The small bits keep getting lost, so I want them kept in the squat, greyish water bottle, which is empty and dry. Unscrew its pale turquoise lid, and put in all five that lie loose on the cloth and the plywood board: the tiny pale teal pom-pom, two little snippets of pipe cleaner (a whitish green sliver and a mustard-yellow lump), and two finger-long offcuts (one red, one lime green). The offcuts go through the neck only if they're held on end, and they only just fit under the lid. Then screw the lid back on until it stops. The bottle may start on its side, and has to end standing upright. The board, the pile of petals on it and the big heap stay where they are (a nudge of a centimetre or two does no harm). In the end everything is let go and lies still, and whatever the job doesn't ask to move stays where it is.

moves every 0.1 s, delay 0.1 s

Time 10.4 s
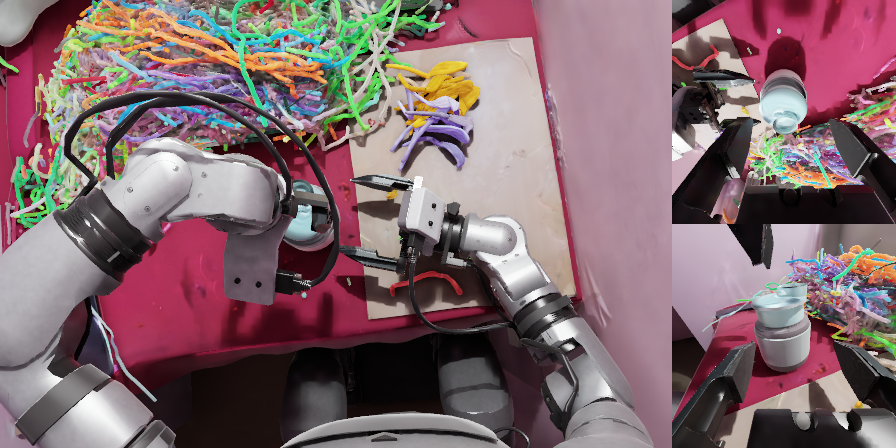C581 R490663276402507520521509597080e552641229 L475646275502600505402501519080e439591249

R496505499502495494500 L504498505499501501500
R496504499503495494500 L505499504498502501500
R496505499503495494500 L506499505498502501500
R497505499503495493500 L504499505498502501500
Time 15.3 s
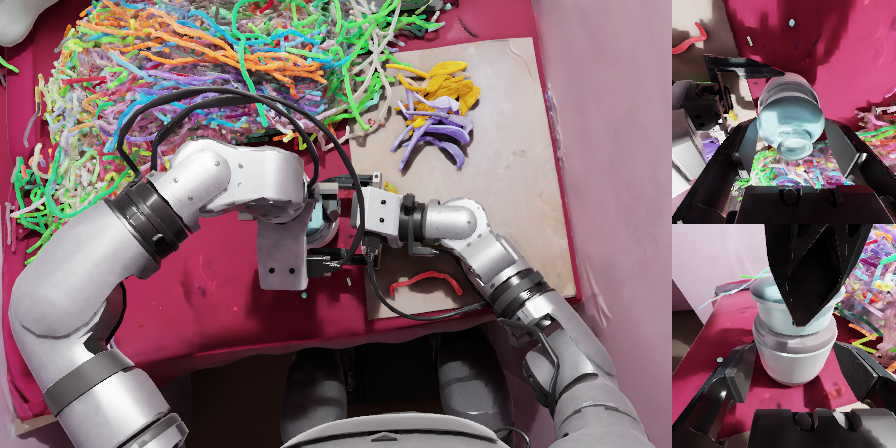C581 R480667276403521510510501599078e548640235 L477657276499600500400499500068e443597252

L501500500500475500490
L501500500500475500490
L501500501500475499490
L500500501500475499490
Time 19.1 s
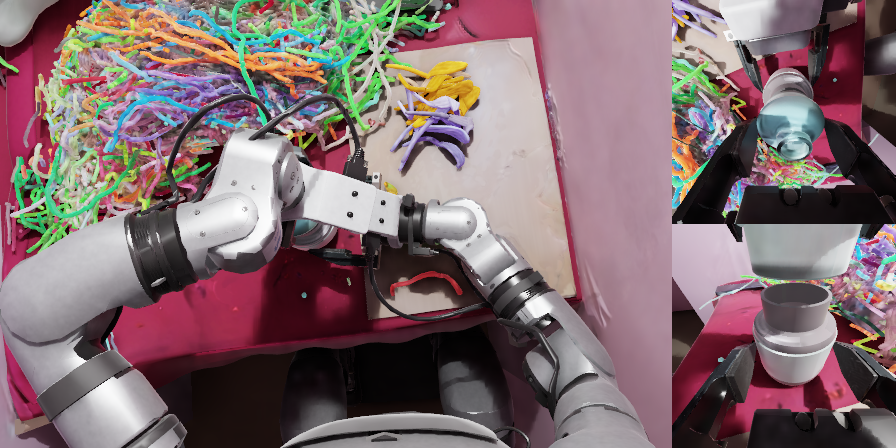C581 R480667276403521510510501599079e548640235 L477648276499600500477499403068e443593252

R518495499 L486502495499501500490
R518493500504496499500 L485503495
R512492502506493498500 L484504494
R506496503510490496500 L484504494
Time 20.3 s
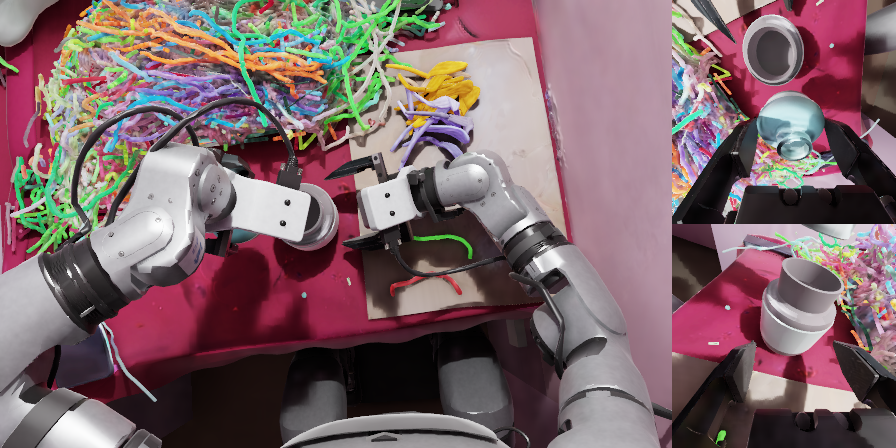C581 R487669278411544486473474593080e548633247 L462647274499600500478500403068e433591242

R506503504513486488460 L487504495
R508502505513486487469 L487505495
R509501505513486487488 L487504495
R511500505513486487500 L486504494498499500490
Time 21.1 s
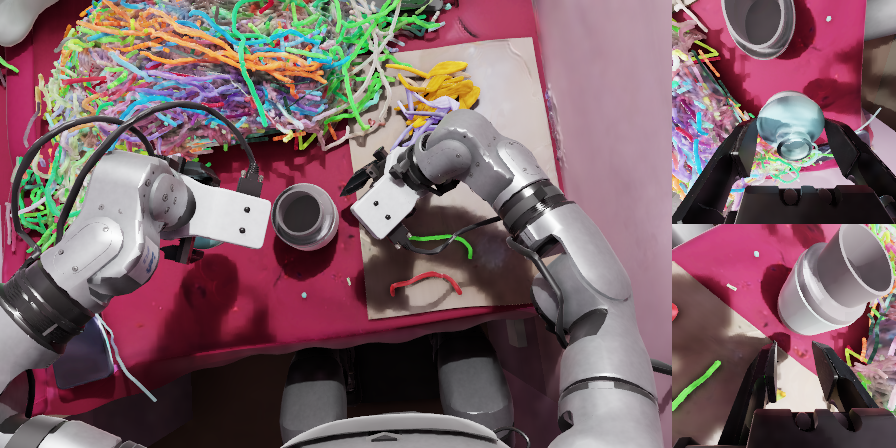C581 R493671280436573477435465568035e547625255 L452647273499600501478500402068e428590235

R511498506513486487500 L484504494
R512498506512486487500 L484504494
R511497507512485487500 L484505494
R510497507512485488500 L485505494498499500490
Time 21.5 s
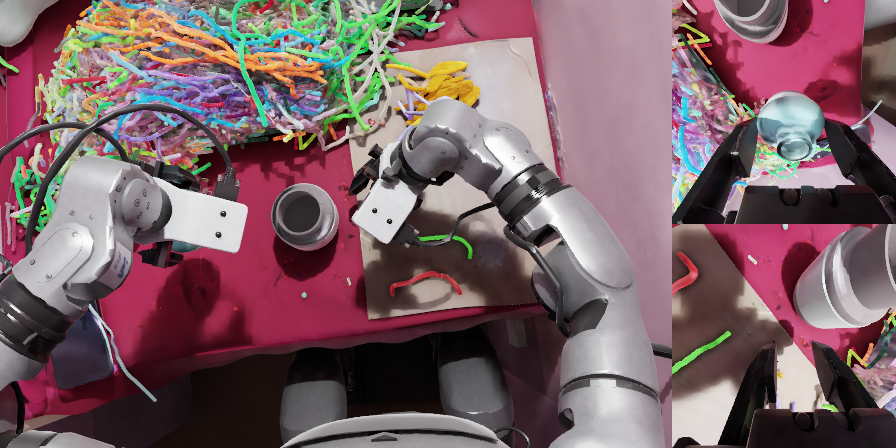C581 R497671282455587479418469548035e546621258 L446647272499600501478501402068e426590231

R511498507511485488500 L486505494
R511498506511485487500 L487504495
R511497507511484487500 L487504495
R510497507511484488500 L486504494
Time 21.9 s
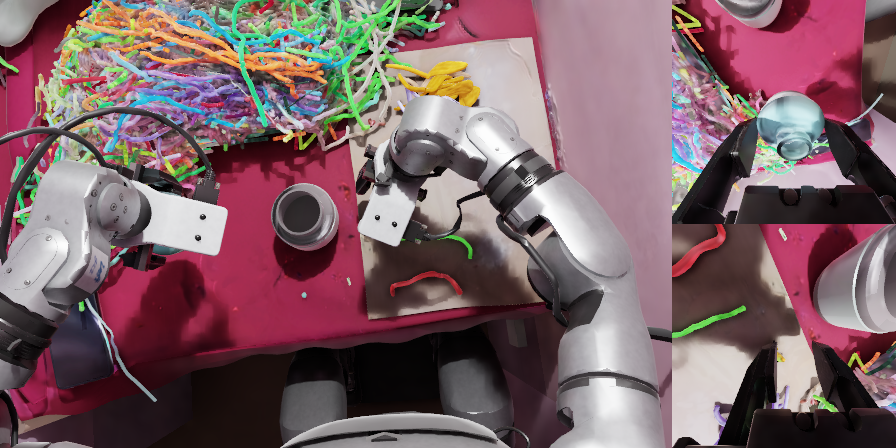C581 R501671283473595483407478528035e544618260 L441647271498600501479501402068e425590228

R510496507511484488500 L486504494
R510497507510485488500 L487505494497499499490
R508496507509487490500 L490505495
R507496507507489492500 L491505495
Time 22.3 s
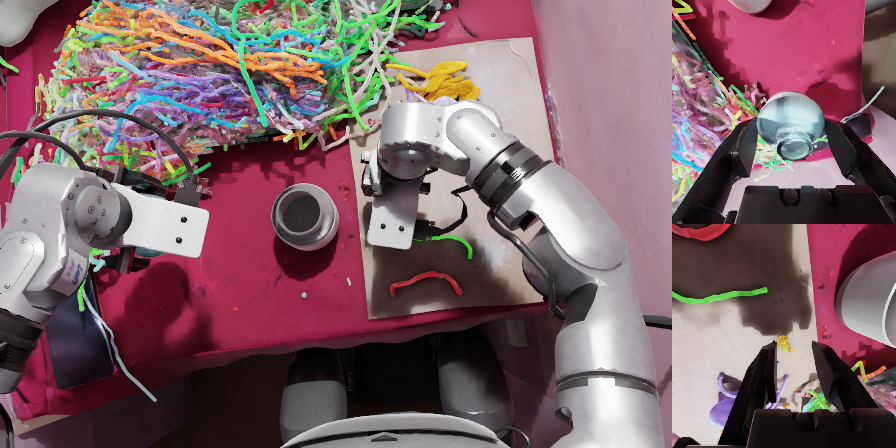C581 R504670284488599489401489508035e542616261 L437647271498600501479500402068e425590227

R505497506505494495500 L495504495
R503496505505495496500 L495504495e500496499
R504496506505495495500 L495504495
R504495507506493495500e498489504 L493506493497499499490
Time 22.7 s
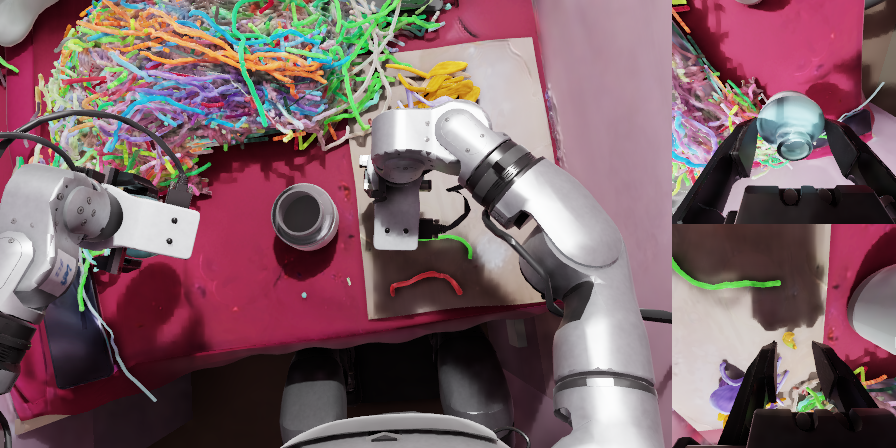C581 R505670285495600493400495500035e541614262 L435646271497600501478501402068e424589226

R505496508506493494500e498488505 L494507492497499499490
R504496506504495496500 L496505495
R500497502 L498504496
R498495502 L499504497
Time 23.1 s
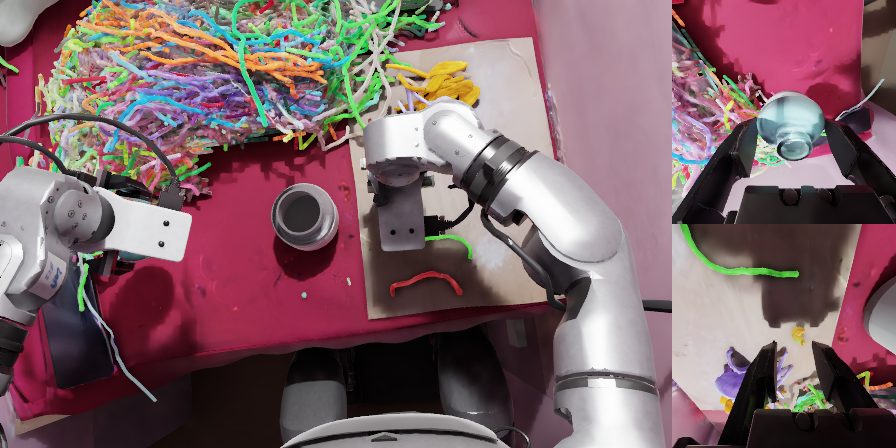C581 R508671286503600498400503492035e540613263 L433647270498600501479500402068e424589225

R497495503 L500504496
R497495503 L500504496
R498495504 L500505496
R499496503 L500504497
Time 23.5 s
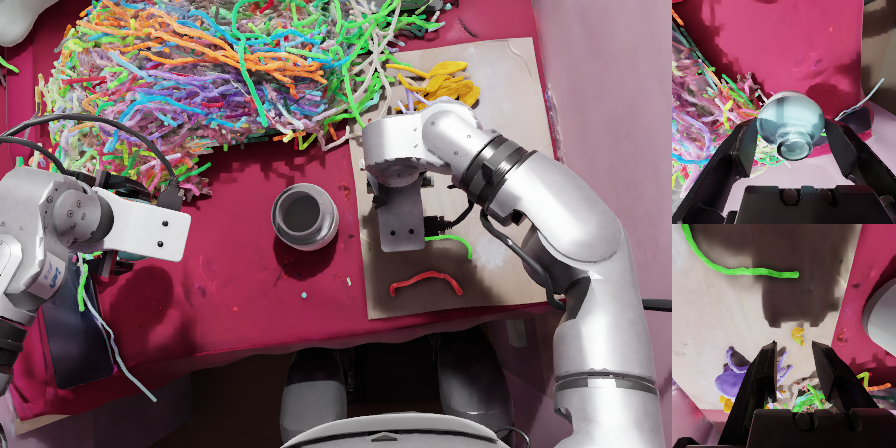C581 R507670286502600498400502492035e540612263 L433647270498600500479499402068e424589225

R499497503 L500502498
R499498501
hold
hold
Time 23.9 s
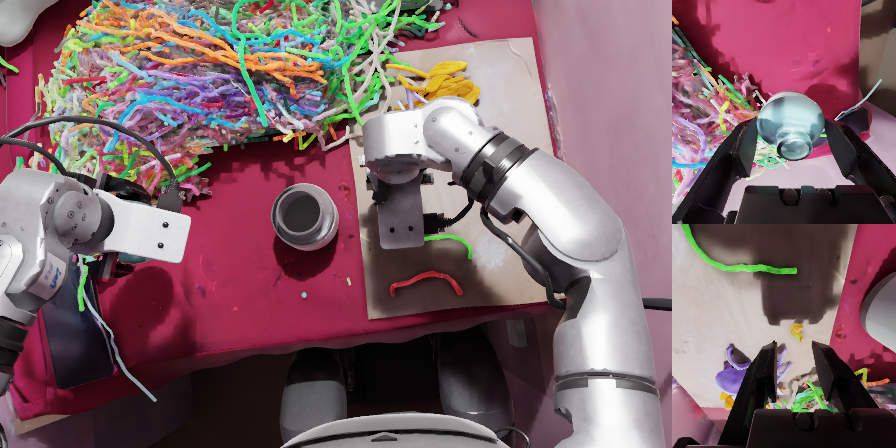C581 R507669287502600498400501493035e540612263 L433648269498600499479499402068e424589225

hold
hold
R499504498502494500500
R498507496505489501500
R500511497505490500494
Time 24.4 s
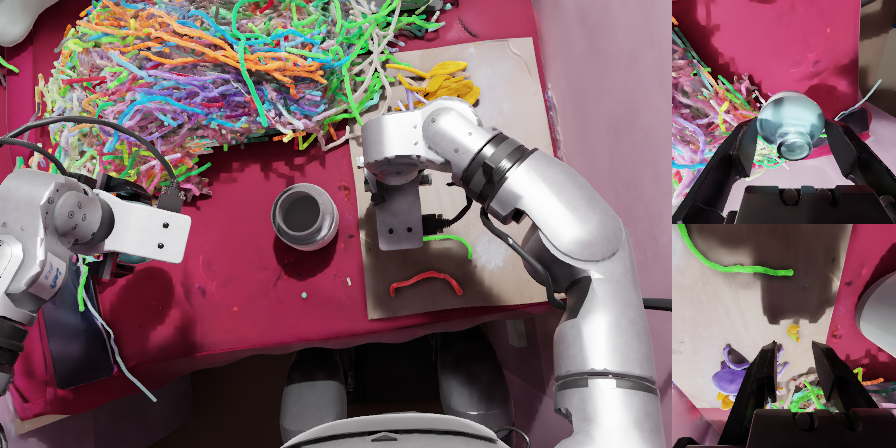C581 R506669286500600499401500490035e540612263 L433648269498600499479498402068e424589225

R501512499503494499494
R501511500
R502511500
R503511501
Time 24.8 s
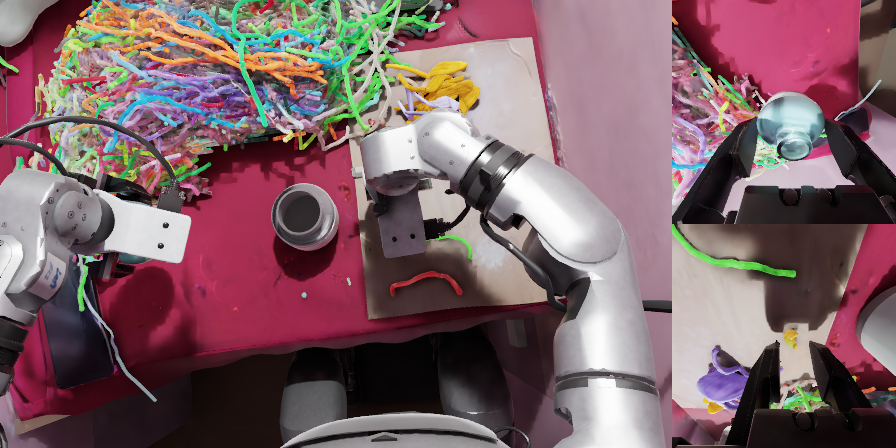C581 R505673286499600502401499483029e540613262 L433648269498600499479498402068e424589225

R503511500
R503508500
R503505500
R502503500
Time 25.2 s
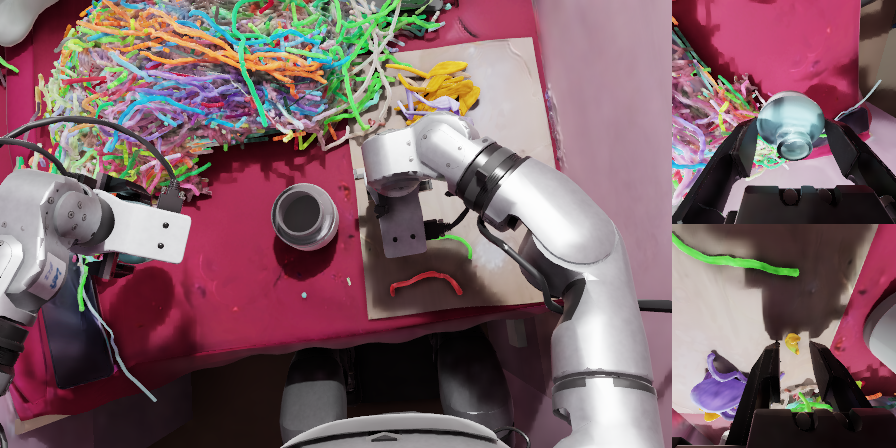C581 R505675286499600502401499484029e540614262 L433648269498600499479498402068e424589225

R502503500
R502503500
R502502500
R502502500
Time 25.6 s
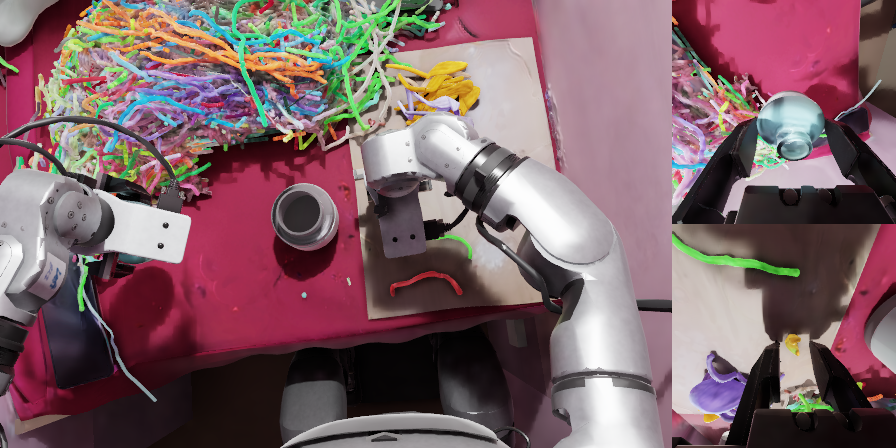C581 R506675286500600502401500483029e540614262 L433648269498600499479498402068e424589225

R502501499
hold
hold
hold
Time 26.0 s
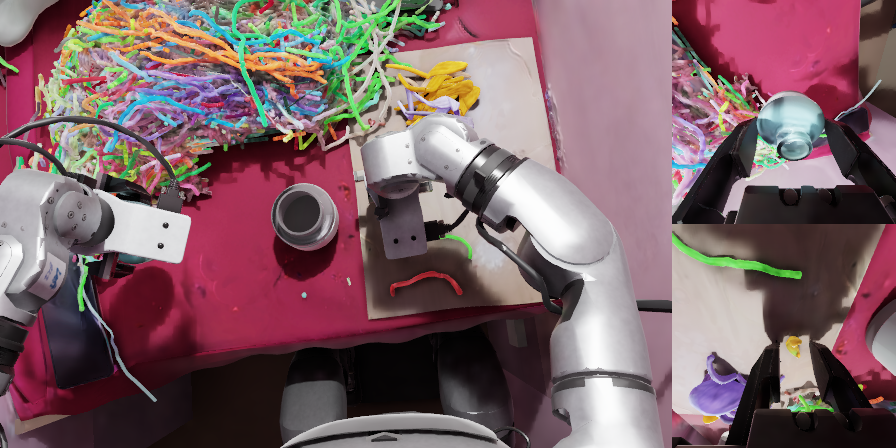C581 R506675286500600502402500482029e540614262 L433648269498600499479498402068e424589225

hold
R500500501500500500478
R500500500500500500478
R500500500500501500490
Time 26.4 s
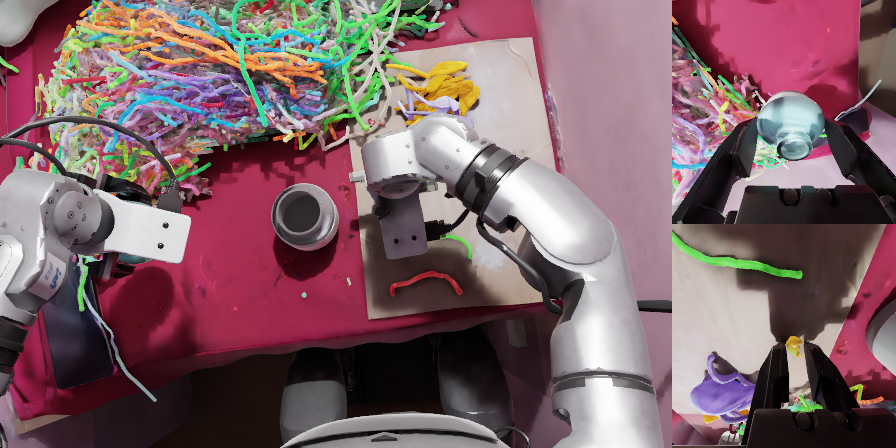C581 R506675286500600502402500483015e540614262 L433648269498600499479498402068e424589225

R499500500500500500494
R500500500500500500494
R500500500500500500493
R498486500
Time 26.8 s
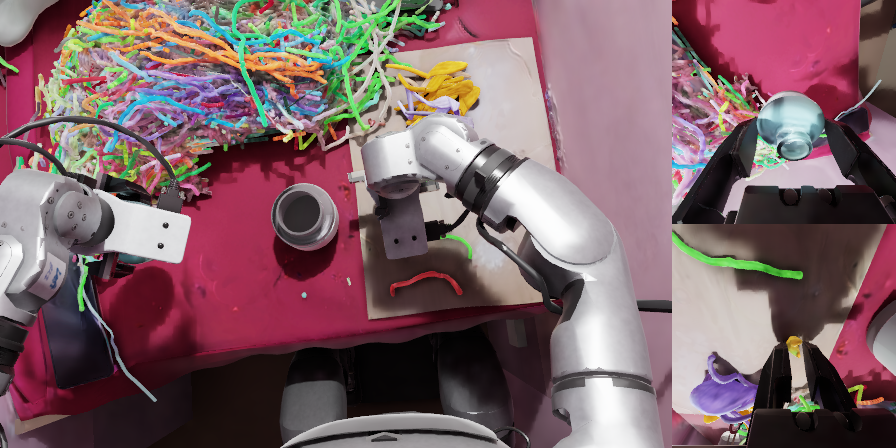C581 R506675286500600502402501482015e540614262 L433648269498600499479498402068e424589225

R497472500501498500490
R488465499502494501490
R480466498503490501490
R477470497504487500490
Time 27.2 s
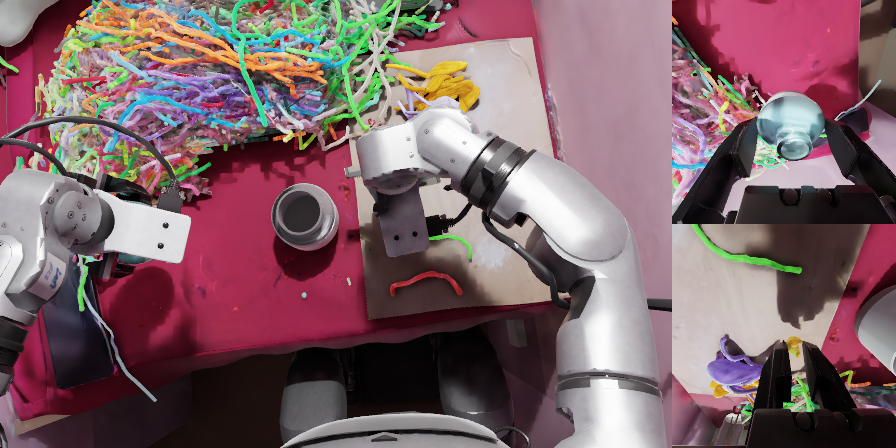C581 R504666287502600507403503478015e540610263 L433648269498600499479498402068e424589225

R475472495504486500490
R475472494504486501490
R475471494503486503490e488477504
R475470492502486505490e491475504
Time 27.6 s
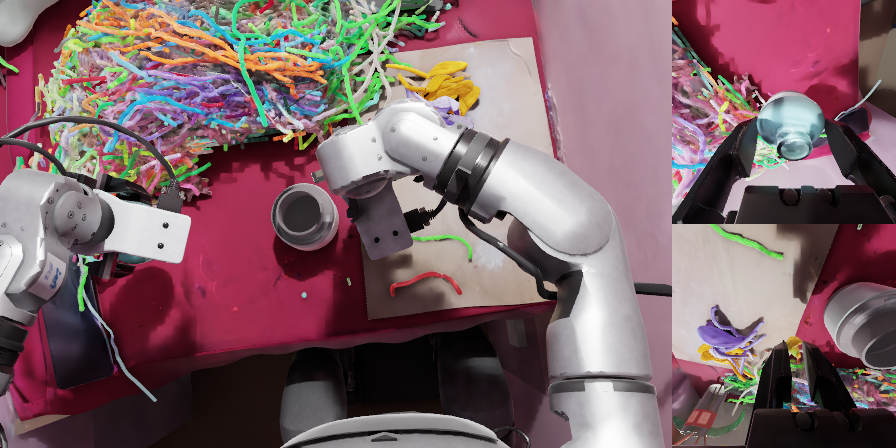C581 R497657287501599513407506464015e536606265 L433648269498600499479498402068e424589225

R476471489501487506490
R476479486499490506490
R475485486499492505490
R478489488499495504490
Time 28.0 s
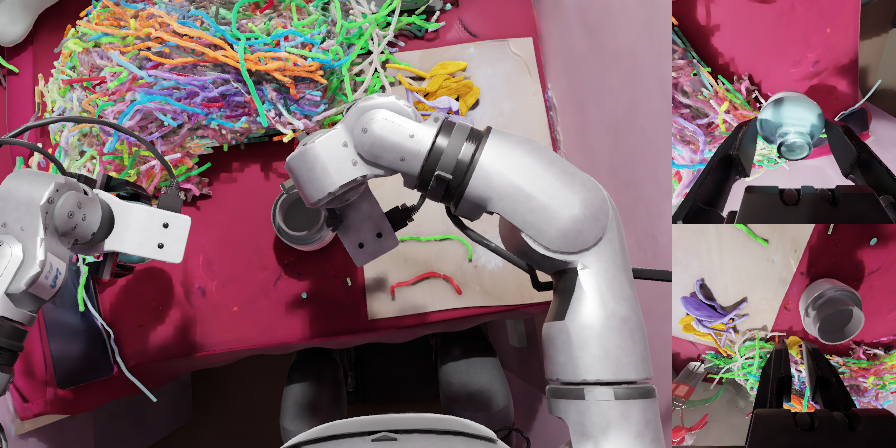C581 R489648284494599515413502450015e533599266 L433648269498600499479498402068e424589225

R482495490499498502490
R485499492e488492498
R486501493e488492498
R490502494
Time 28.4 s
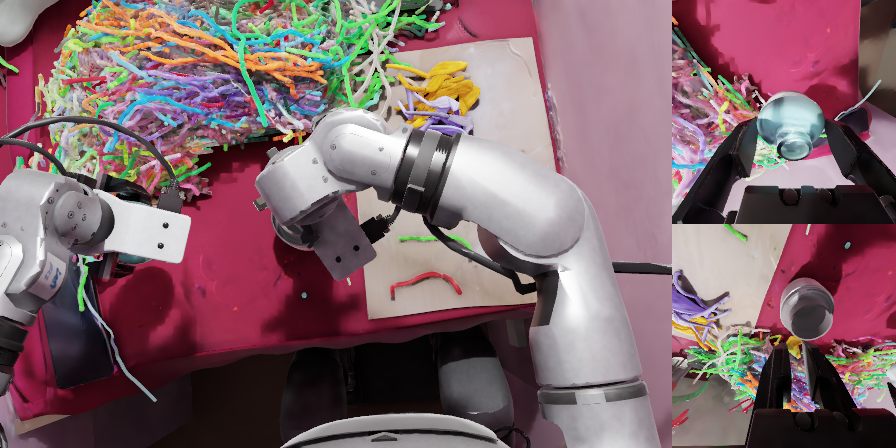C581 R482647281492598515416501446015e528598265 L433648269498600499479498402068e424589225

R491503494498501500490
R491501496
R491500496
R492500496499501500490
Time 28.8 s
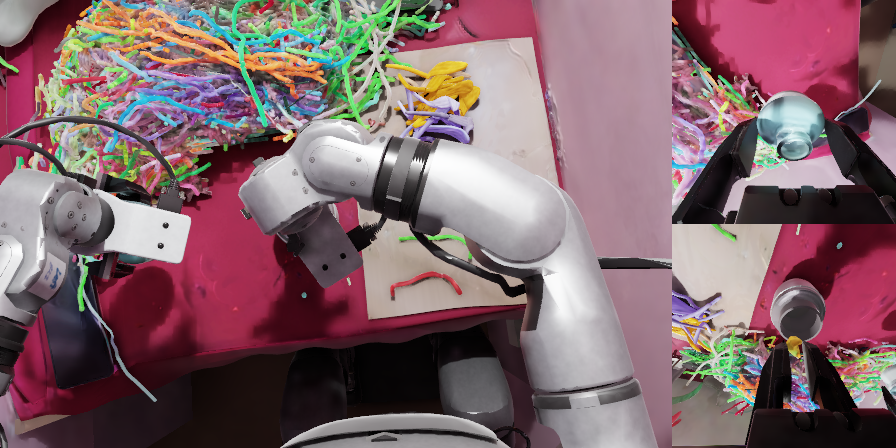C581 R480648279492599515416501446015e525597265 L433648269498600499479498402068e424589225

R494499497
R496499498
R498498499
R498498499
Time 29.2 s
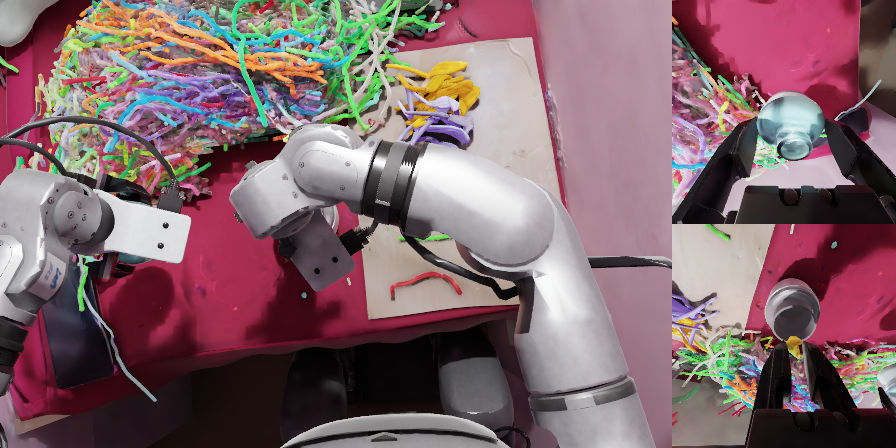C581 R478649278493599514415501447015e524597264 L433648269498600499479498402068e424589225

R498498499
R498499499
hold
hold
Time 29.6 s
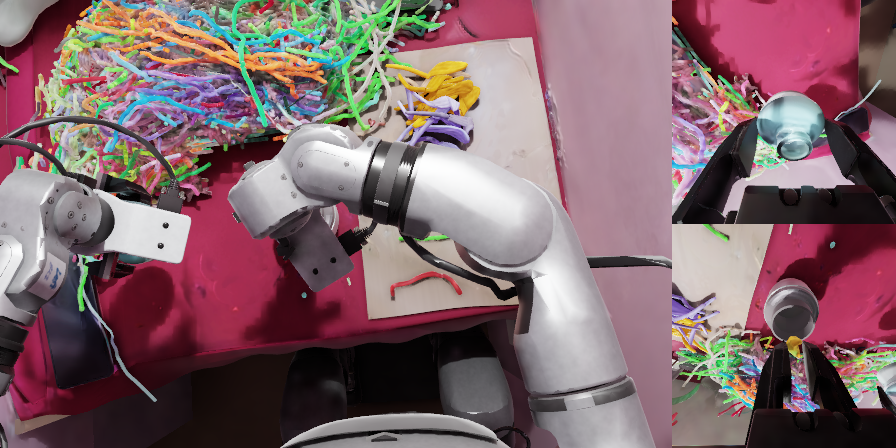C581 R478648278493599514415501447015e523597264 L433648269498600499479498402068e424589225

hold
R500508500
R501517500
R502516501
R503516503
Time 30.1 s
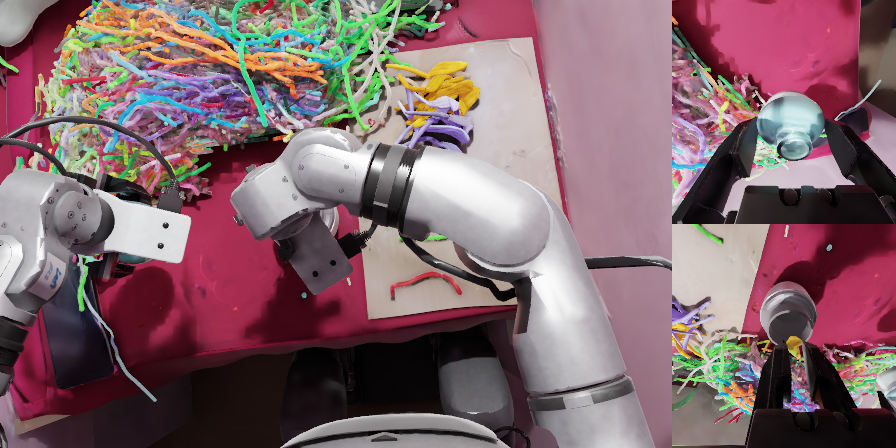C581 R477651277492599512415500447015e523598264 L433648269498600499479498402068e424589225

R502515502
R502517502
R502512503
R502510502
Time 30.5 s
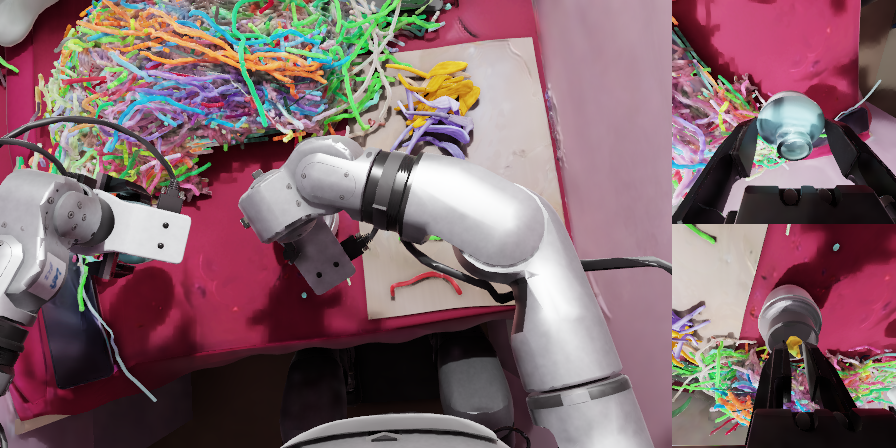C581 R478656277492599513415500447015e523601264 L433648269498600499479498402068e424589225

R502510502
R502511501
R502511502
R502511502
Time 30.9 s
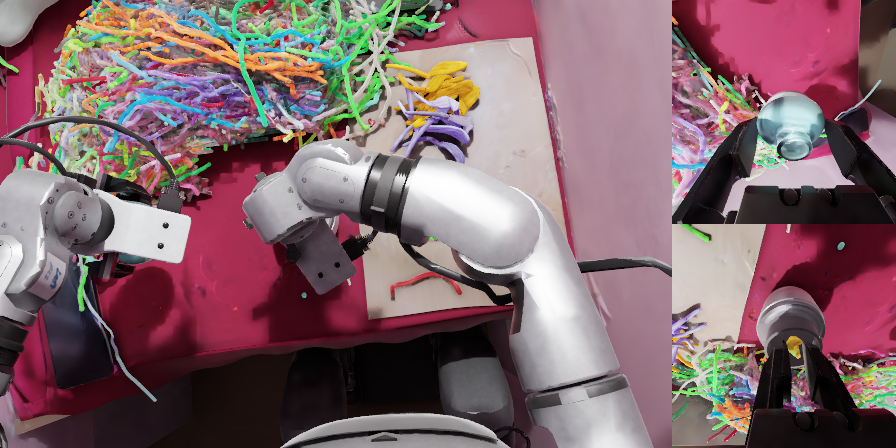C581 R478658277492599513415500447015e523602263 L433648269498600499479498402068e424589225

R502509502
R502506502
R502504502
R502503501501500499514
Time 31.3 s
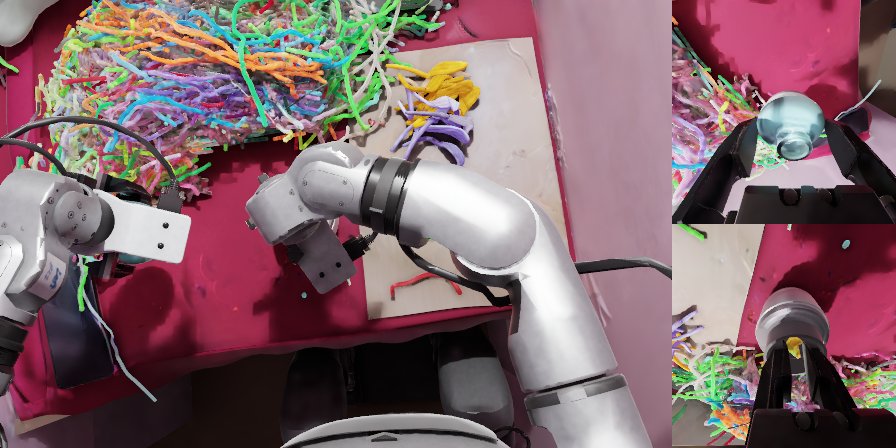C581 R478660277492599513415500447015e523603263 L433648269498600499479498402068e424589225

R502503501
R502502501
R502502501501499499494
R502502500500499499494
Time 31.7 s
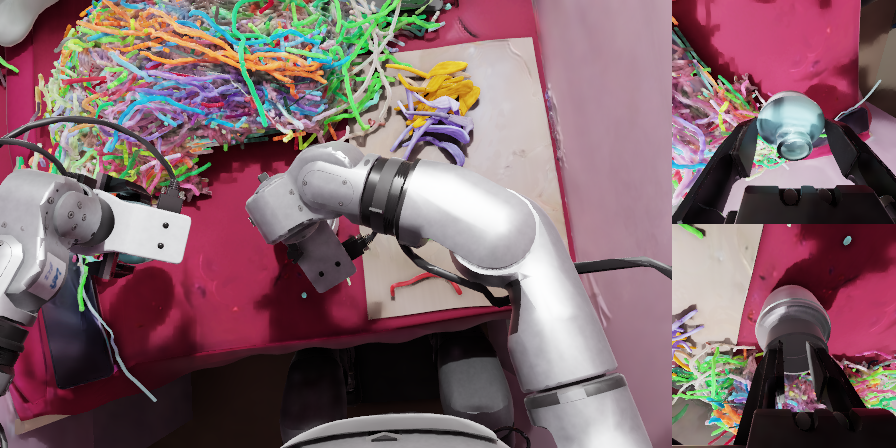C581 R478660278492599514415500448023e523603263 L433648269498600499479498402068e424589225

R502502500
hold
hold
hold
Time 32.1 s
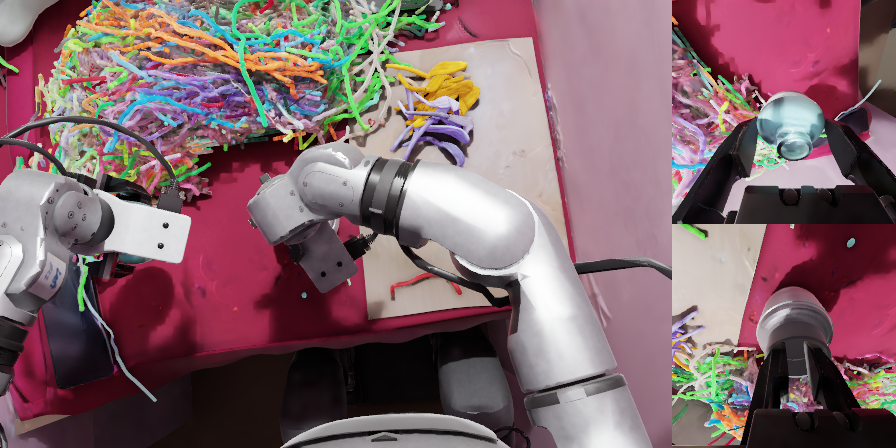C581 R478661278492599514415501447018e523603263 L433648269498600499479498402068e424589225

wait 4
R500487500
R500475500
R502467493498499500500
R503467486497497500500
R509476476494494498500
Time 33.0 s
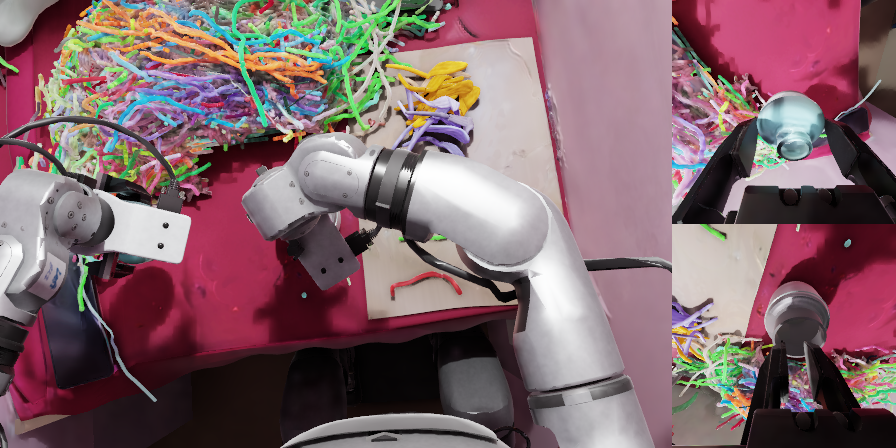C581 R480652278494599514416503446018e525600264 L433648269498600499479498402068e424589225

R513483469492492497500
R513496467491493496500
R513506470491495496500e507494502
R511521475491498495507e502500500
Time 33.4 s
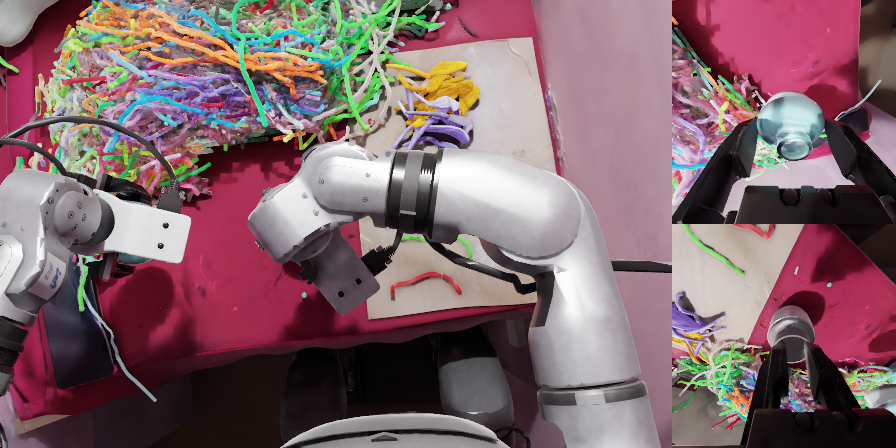C581 R485650268498600506420502439018e528598265 L433648269498600499479498402068e424589225

R512530480491500494507
R509533482491502495500
R508529486493503496500
R506523492496504497500
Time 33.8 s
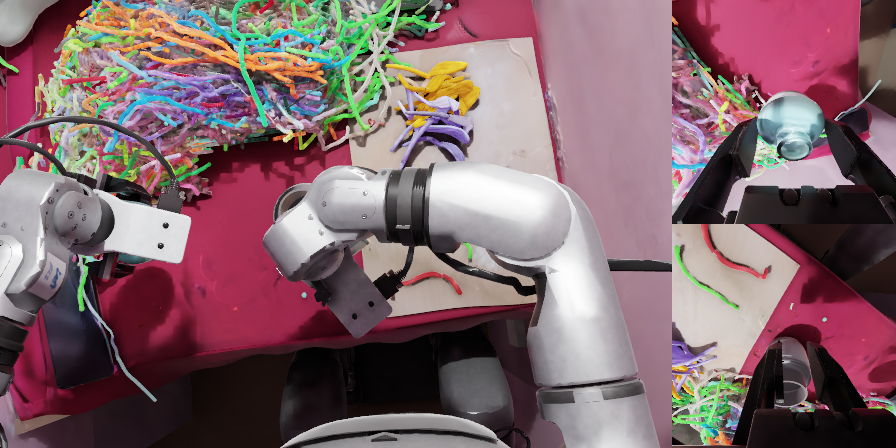C581 R488659262505600496421501439025e528601265 L433648269498600499479498402068e424589225

R503513495498502499500
R503511496499502499500
R503510496498502499500
R503511495498502499500
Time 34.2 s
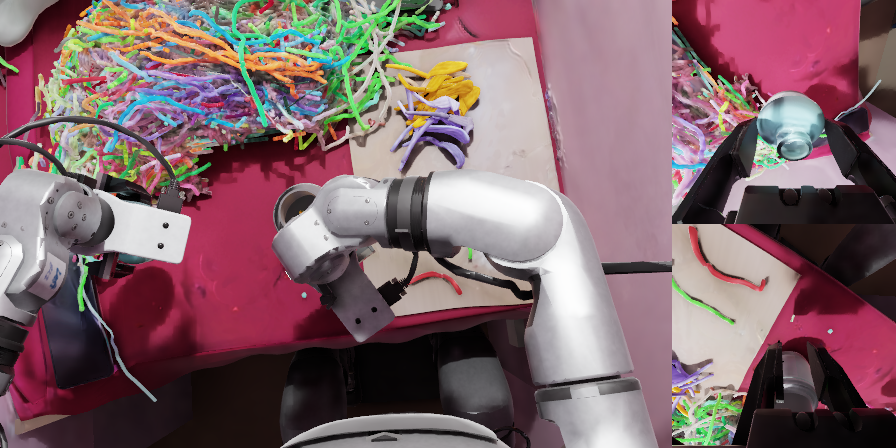C581 R490665260507599493418502442025e529604264 L433648269498600499479498402068e424589225

R501509495
R501508496499501499500
R501508496498501499500
R501508495
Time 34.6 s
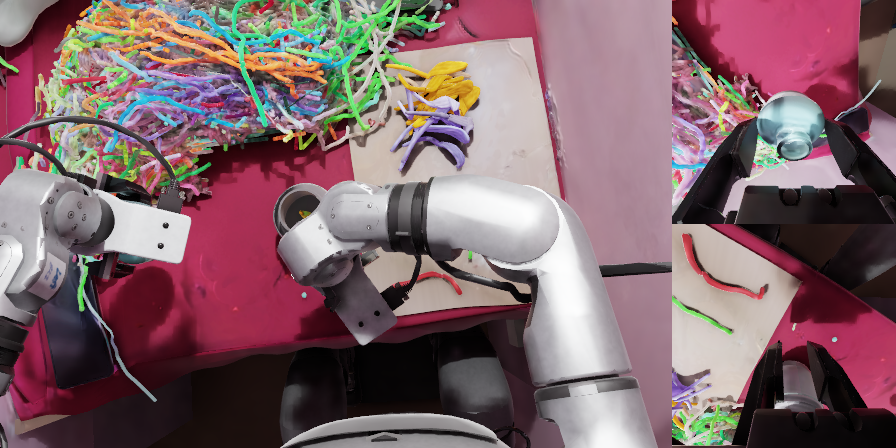C581 R491668259508599491418502443025e529606264 L433648269498600499479498402068e424589225

R502508496498502500500
R501505497
R500502498
hold
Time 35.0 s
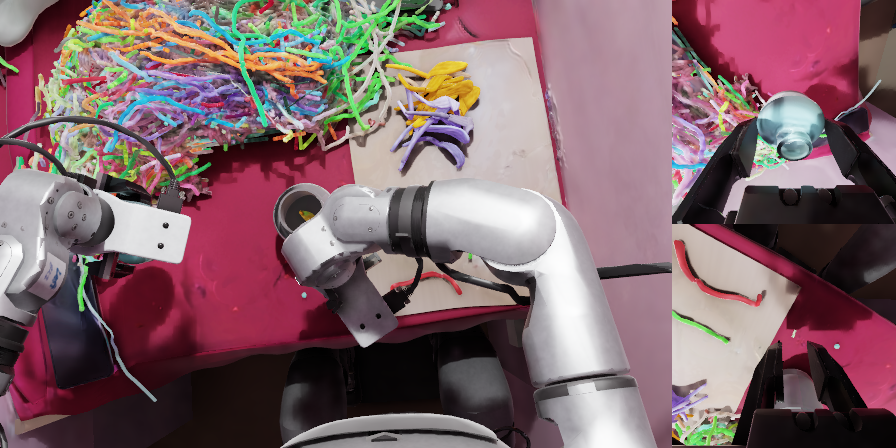C581 R492670258509599489417501445025e529608263 L433648269498600499479498402068e424589225

hold
R499506498500502500494
R500510498500504500494
R500511498500504500500
R499510500500504500500
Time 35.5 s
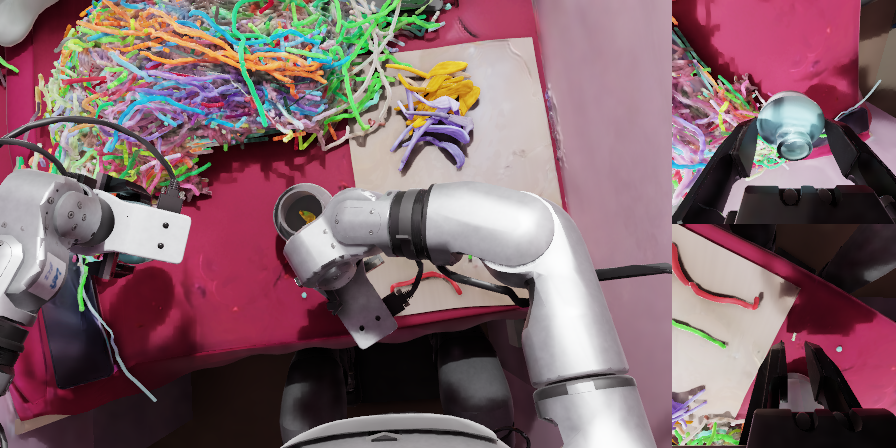C581 R492672257509599489415501447019e529609263 L433648269498600499479498402068e424589225

R499509500500503500500
R499509499499503500500
R500509499499503500500
R499509499500503500500
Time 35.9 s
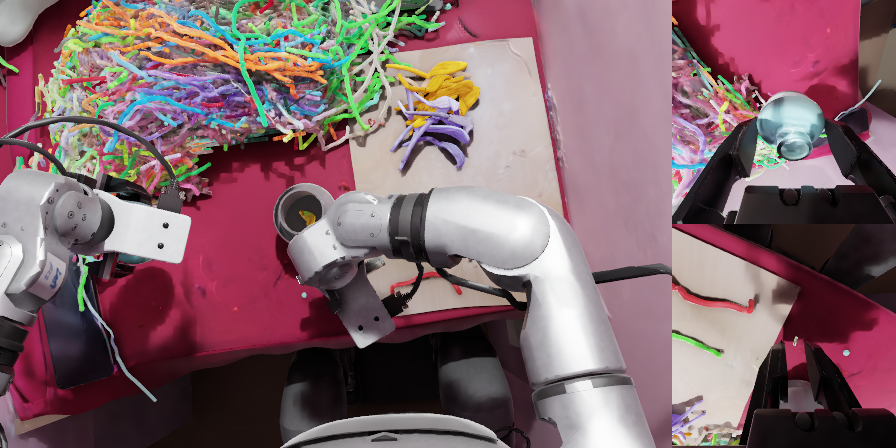C581 R492676257508599488413501451019e529611262 L433648269498600499479498402068e424589225

R500506499
R499503499
hold
hold
